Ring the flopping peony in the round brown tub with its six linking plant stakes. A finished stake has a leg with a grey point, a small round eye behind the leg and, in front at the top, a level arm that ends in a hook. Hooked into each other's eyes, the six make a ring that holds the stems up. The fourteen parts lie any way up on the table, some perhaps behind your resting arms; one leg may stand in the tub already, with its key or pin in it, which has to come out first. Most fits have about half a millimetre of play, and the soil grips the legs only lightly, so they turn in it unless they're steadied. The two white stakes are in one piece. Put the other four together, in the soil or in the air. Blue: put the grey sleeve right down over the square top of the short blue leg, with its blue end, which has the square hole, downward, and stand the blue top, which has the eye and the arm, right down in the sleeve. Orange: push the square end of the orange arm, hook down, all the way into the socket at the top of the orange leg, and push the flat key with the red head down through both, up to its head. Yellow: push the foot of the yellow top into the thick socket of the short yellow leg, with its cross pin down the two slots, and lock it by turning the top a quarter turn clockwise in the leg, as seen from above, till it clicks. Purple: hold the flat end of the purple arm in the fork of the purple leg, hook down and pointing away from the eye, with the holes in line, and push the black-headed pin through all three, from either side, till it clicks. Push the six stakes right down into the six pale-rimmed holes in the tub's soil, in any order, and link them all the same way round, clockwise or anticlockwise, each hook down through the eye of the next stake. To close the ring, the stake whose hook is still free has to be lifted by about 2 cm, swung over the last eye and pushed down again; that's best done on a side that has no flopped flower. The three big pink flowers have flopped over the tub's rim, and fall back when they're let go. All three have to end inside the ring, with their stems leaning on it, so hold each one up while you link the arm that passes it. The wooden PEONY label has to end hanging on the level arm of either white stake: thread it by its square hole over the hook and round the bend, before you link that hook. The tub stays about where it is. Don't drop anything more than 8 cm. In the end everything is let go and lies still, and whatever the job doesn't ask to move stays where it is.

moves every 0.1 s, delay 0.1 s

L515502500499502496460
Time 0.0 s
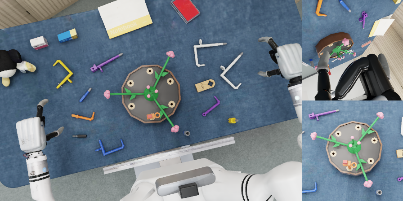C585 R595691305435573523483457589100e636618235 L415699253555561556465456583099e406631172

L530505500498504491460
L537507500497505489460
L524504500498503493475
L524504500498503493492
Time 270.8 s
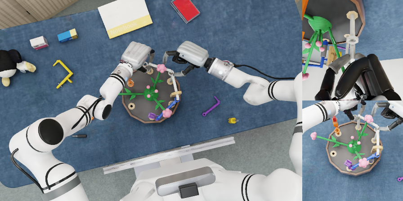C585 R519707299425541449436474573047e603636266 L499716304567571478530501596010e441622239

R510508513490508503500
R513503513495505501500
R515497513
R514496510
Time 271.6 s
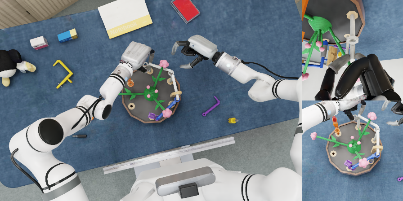C585 R526707307418531453446481582047e606637265 L499716304567571478530501596010e441622239

R508498505
R507498504
R507498505
R506498504
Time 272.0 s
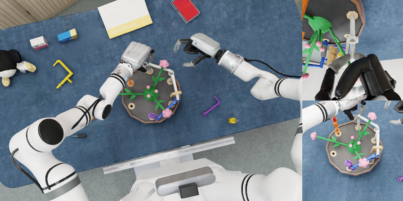C585 R528707309418531453446481582047e606636265 L499716304567571478530501595010e441622239

R504499503
R502500501
hold
hold
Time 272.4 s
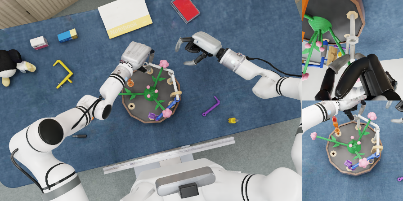C585 R529706310418532453446481582047e606635265 L499716304567571478530501595010e441622239

hold
L500500500500500500525
L500500500500500500525
L500500500500500500513
L501499501501500499505
L501499501
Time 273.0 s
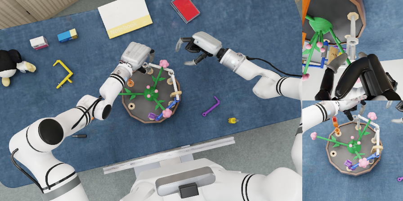C585 R529706310418532453446481582047e606635265 L499716304567571478530501595023e441622239

L502499500
L501499501
L501499500
hold
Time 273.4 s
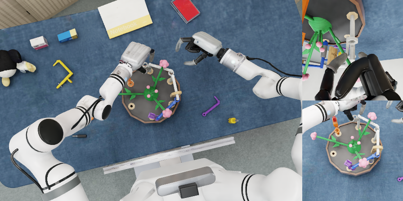C585 R529706310418532453446481582047e606635265 L499716304567571479530501596024e440622239

L497493501
L494487502
L486478504
L481472503500500501500
L472475503502498503500
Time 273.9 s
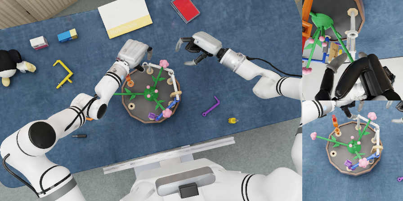C585 R529706310418532453446481582047e606635265 L496709305568570478530501595024e438617237

L468481500503498503500
L466485499503498503500
L465486498503497503500
L465488496503497503500
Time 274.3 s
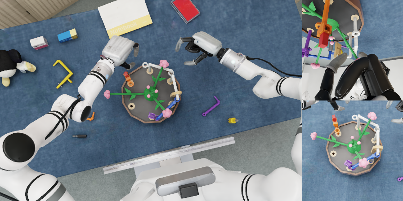C585 R529706310418532453446481582047e606635265 L483702305565574483527498596024e432610232

L464490496503497503500
L465496491503498503500
L466503486502499504500
L467506484501498504500
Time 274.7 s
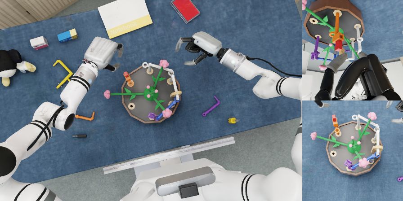C585 R529706310418532453446481582047e606635265 L469699302563577488524495597024e425607225

L469508484501498503500
L470512482501499503500
L471515480501499503500
L483509488
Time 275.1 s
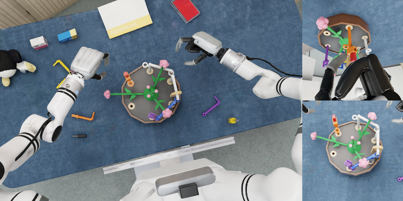C585 R529706310418532453446481582047e606635265 L457703295559580491523495597024e420608220

L483509488500499502500
L478511485501500503500
L470515480501499504500
L482508488
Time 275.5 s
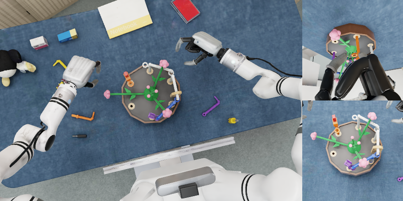C585 R529706310418532453446481582047e606635265 L449707289557582492522494597024e417610216

L484510488500499502500
L479514484501500503500
L473519478500499504500
L485511487
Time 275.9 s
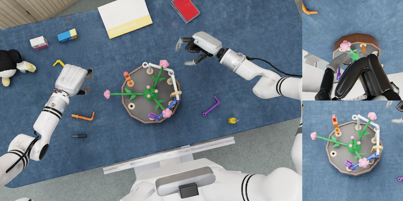C585 R529706310418532453446481582047e606635265 L440712283553584494521494598024e414613213

L488512487
L484517483500500502500
L479524476499499503500
L489513486
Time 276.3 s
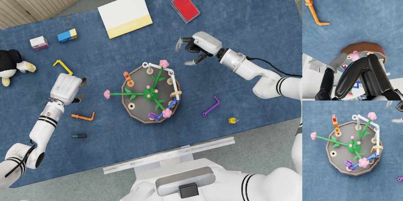C585 R529706310418532453446481582047e606635265 L434718277551586494520495598024e412618209

L491515485
L489521482500501501500
L487528475498500502500
L490527477
